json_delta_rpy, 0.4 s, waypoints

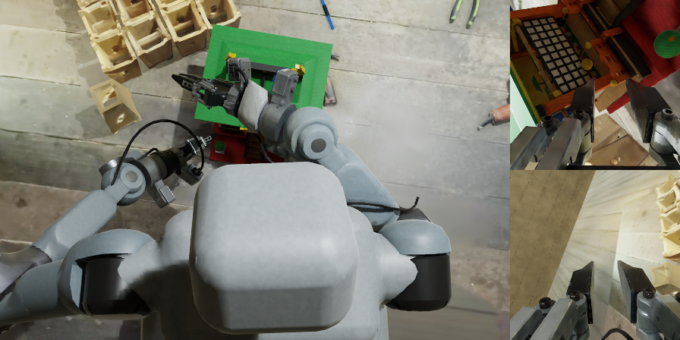R 376 152 521, 49 81 -31, 36 -51 -78, 22. L 336 118 158, 48 -65 -59, -21 57 -79, 27. Camera 13 18 1544, 17 -1 -99, -3 -100 0

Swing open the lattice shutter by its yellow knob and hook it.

{"right": {"position": {"x": -22.3, "y": -18.6, "z": -62.0}, "rotation": {"roll": -19.5, "pitch": 1.1, "yaw": 7.9}}, "left": {"position": {"x": 16.7, "y": -25.3, "z": -7.1}, "rotation": {"roll": 18.1, "pitch": -15.8, "yaw": -14.7}}}
